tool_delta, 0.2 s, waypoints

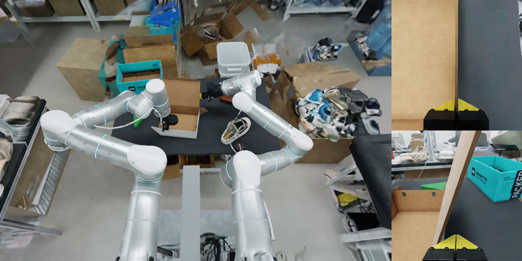R 2 1099 964, -84 52 12, 14 0 99, 0. L -222 1179 749, 0 100 0, -13 0 -99, 2. Camera 1266, -2 85 53, 100 2 0

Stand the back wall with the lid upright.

R493500491500500500500 L499501502500500500498
